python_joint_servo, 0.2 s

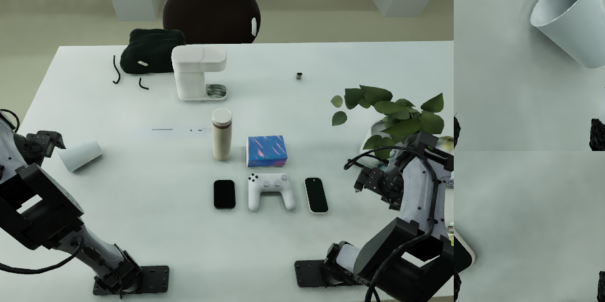R joints -36 71 59 -71 0 -1, 176 -407 130, 10 -8 -99, -57 -82 1, 94. L joints 43 101 96 -77 14 -38, 284 492 174, 25 -9 -96, 95 -18 26, 93. Camera -118 35 826, 55 -3 -83, -4 -100 2
right.servo_j([-0.623, 1.232, 1.031, -1.232, 0.007, -0.026])
right.gripper.move(0.094)
left.servo_j([0.748, 1.766, 1.681, -1.349, 0.236, -0.656])
left.gripper.move(0.093)

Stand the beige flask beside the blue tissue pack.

right.servo_j([-0.761, 1.192, 1.084, -1.224, -0.008, -0.045])
left.servo_j([0.762, 1.896, 1.800, -1.408, 0.290, -0.824])
left.gripper.move(0.094)
